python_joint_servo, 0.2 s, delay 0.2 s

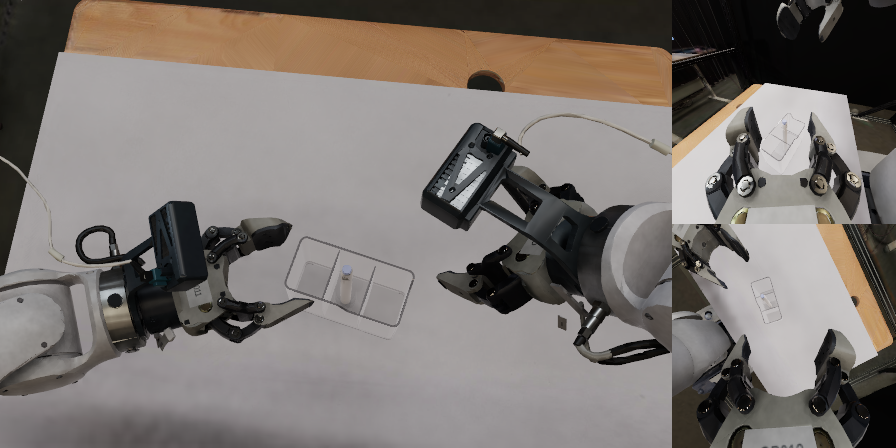R joints -16 -30 22 -126 -4 6 69, 374 -86 277, 31 51 -80, 86 -51 1, 92. L joints 64 -30 -21 -107 50 -18 28, 353 68 206, 34 -94 0, -94 -34 0, 67. Camera 168 13 921, 30 3 -95, 10 -100 0
right.servo_j([-0.281, -0.529, 0.381, -2.206, -0.063, 0.113, 1.204])
right.gripper.move(0.092)
left.servo_j([1.120, -0.525, -0.369, -1.859, 0.865, -0.322, 0.496])
left.gripper.move(0.067)

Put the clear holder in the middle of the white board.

left.servo_j([1.117, -0.484, -0.379, -1.898, 0.846, -0.326, 0.483])
left.gripper.move(0.070)
